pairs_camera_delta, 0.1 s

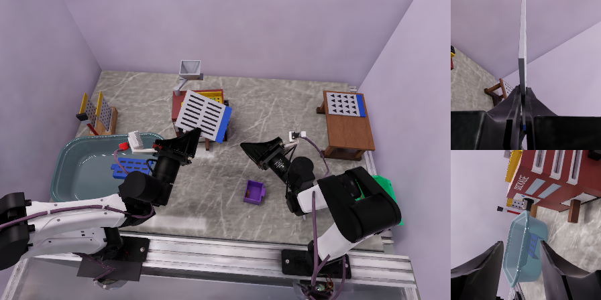R 69 -10 812, -61 -70 37, 24 28 93, 39. L -80 -47 660, 28 -93 23, 34 -13 -93, 4. Camera 849, 1 -50 -87

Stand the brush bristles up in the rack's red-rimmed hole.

R: position x=-9 y=-16 z=+10 rotation rx=-7.3 ry=-7.1 rz=+6.2 grip=+1 | L: position x=-1 y=+3 z=+33 rotation rx=-7.7 ry=+7.3 rz=-8.9 grip=-4
